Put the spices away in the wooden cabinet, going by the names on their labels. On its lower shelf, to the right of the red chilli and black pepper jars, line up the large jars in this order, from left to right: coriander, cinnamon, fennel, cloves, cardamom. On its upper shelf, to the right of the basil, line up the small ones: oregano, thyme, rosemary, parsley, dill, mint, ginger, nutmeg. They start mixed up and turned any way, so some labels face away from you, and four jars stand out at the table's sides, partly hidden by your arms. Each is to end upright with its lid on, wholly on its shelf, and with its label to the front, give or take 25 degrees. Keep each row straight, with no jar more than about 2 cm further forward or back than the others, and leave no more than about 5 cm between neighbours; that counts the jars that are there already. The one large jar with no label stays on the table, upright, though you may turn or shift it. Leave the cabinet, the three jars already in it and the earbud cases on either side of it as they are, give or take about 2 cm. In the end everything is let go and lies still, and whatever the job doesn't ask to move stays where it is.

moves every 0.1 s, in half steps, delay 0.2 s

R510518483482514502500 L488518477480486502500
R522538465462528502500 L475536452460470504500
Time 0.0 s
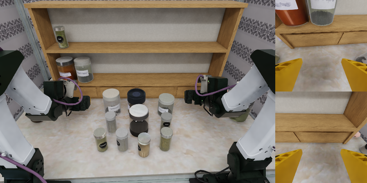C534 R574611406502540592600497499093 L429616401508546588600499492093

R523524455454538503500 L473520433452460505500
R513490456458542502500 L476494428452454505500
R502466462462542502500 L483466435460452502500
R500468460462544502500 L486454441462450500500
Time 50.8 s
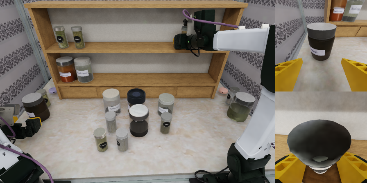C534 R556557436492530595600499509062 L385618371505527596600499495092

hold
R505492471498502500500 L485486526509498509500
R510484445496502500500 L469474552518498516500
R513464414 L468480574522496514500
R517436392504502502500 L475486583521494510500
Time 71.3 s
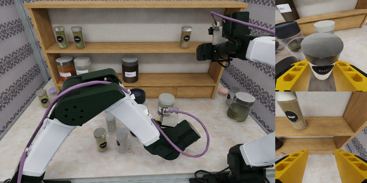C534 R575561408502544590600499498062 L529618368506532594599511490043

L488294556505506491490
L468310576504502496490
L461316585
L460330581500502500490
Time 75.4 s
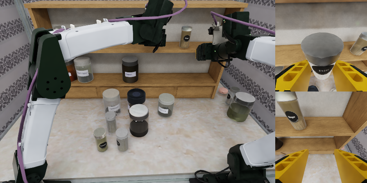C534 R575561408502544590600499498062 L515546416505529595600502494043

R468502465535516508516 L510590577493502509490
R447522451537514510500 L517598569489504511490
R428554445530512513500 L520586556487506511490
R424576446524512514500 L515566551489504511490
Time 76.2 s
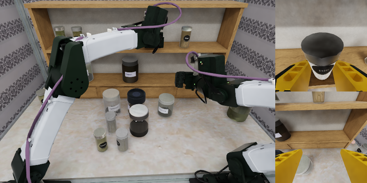C534 R555583393501530595600502499093 L516553433505527596600499495043

R453560471509502511500 L502532516493502507490
R461550478509502511500 L499536514493502509490
R468538485511504513500 L499536514493502509490
R470538487512504515500 L499540514491502509490
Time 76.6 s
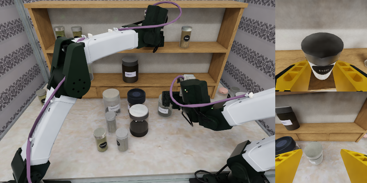C534 R543597385495528596600503504093 L517552434506526596600499495043

R474550483507502511500 L499540514491502509519
R476558480505502508500 L499540514491502509519
R486570477495500494500 L501538514491502509518
R493580477488498483500 L503540510491502509500
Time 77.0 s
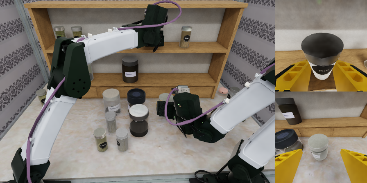C534 R538607382493527596600505506093 L516551434506526596600498495052

R500552484490500485500 L504540504491502509500
R501530488495502490500 L504530500493502507500
R501512492 L502518498494502505500
R503510494 L502516498494500505500
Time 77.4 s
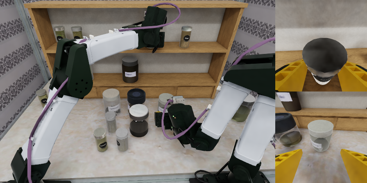C534 R536617380493532595600499508093 L516554436505527596600500494061

R505512493 L502518498494500505500
R505514493497502494500 L502514498
R503514494 L502510498
R504512496 L502504498
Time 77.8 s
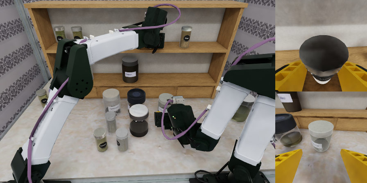C534 R536616379493531595600499508093 L516555436505529596600501494061

R502506498
R502504498
hold
hold
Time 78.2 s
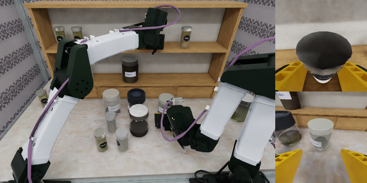C534 R536618379494532595600498507093 L516556436505530595600502494061

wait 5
R490480519511502509500 L491480477506496495500
R478458537524502518500 L485460453509494491500
R473460549528502519500 L478450424507494493500
R468458560530502517500 L475414398509494491500
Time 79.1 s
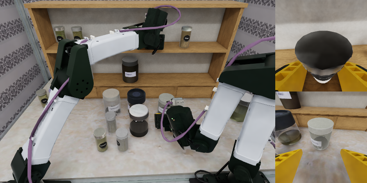C534 R536618379494532595600497507093 L516557436505530595600502494061

R471464565528502513500 L486426405507500493500
R473472567523498510500 L492446422506500495500
R479482567519496506500 L483470456
R483492568514494502500 L482484478
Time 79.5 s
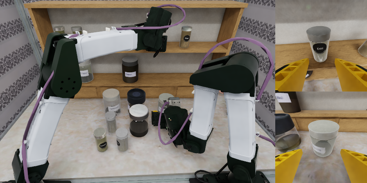C534 R534620385495524597600500505093 L517554423506530595600503492061

R496506555508496497500 L476484486
R504516542501500494500 L477480488
R503508526 L477480488
R494496519 L477480488
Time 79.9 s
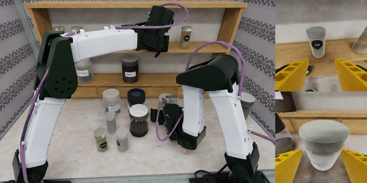C534 R534623393498522597600499503093 L518553420507530595600503492061

R490490517504494502500 L479478490
R490488517506494501500 L483472492
R490488515506496501500 L489474493
R492488515506496501500 L496488496
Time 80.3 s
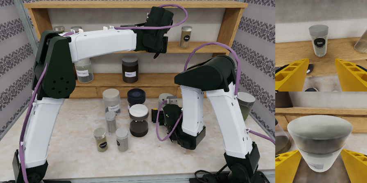C534 R535625394499523597600497502093 L517553420505531595600504493061

R493486513504496502500
R495490509 L504512502
R496494504502498500460 L504512504
R496494502502498502460 L504510504
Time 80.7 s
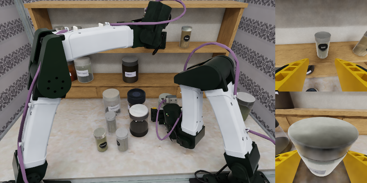C534 R534624395498522597600498503093 L515549419505529596600502494061

R498494500502500502460 L504508504
R498496500502500502460 L504508502
R500496500502500502460 L504508502
R498496500502500502460 L504508502
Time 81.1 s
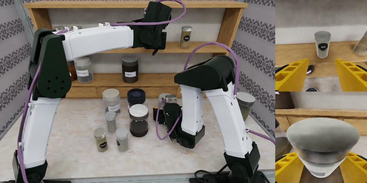C534 R534624396497522597600497504071 L515550419505529596600502494061

R500496500 L504508502
R500496500 L504508502
R502492500498500496490 L504508502
R504490498493500493490 L504508502
R506468495493500493490 L504506502
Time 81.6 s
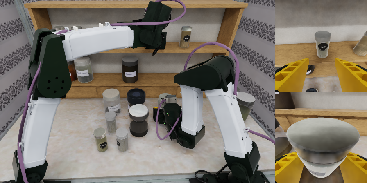C534 R534624396497522598600497504071 L515550419505529596600502494061

R508446495493500495490 L502506502
R508434497500502502490 L502506504
R508436497505502506490 L502506502
R512468497 L504504502
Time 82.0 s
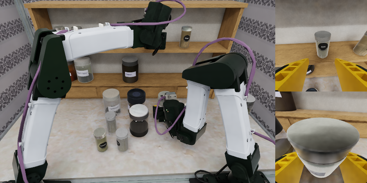C534 R534621396496524597600495505071 L515550419505529596600502494061

R512488495 L504504502
R512494495 L504504502
R512490495 L502504502
R510486495 L502504502
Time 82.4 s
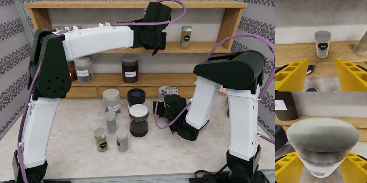C534 R533614396496522598600497505071 L515550419505529596600502494061

R510486497 L502504502
R508484499
R506488499
R504496500
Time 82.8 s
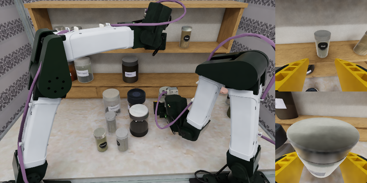C534 R534614396496522597600497505071 L515550419505529596600502494061

hold
hold
hold
hold
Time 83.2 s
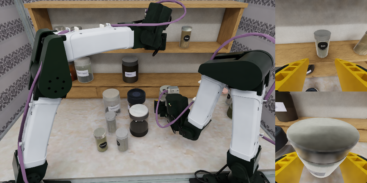C534 R535613396496522598600497505071 L515551419505529596600502494061

R487502495496478496490
R475504493489452493490
R487492489487438493490
R495478490488430497490
R505468487490432501490
R506466485490434503490
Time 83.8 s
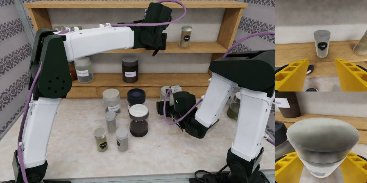C534 R537613396482527595598497519071 L515551419505529596600502494061

R508464483492434503490
R510462483492436505490
R515450490499440506490
R516434502503444508490
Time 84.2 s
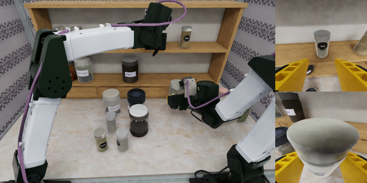C534 R547606397463529588592502538071 L515550419505529596600502494061

R520416518515454504490
R523406526521464504490
R515420543522474500490
R508436557522484498490
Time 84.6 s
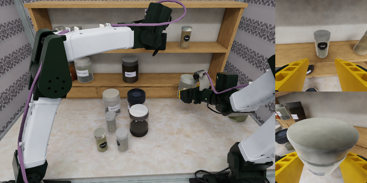C534 R557599399450528582586506550071 L515551419505529596600502494061

R492464561514486499490
R484496558506490499490
R482498540506490499490
R483484528510490499490
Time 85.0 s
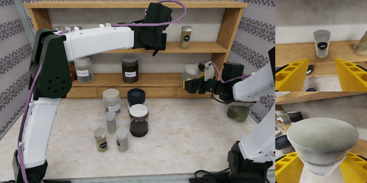C534 R560591406447523582585503553071 L515551419505529596600502494061

R484470522514492499490
R486466522516492498490
R486468520516492498490
R484468520514492499490
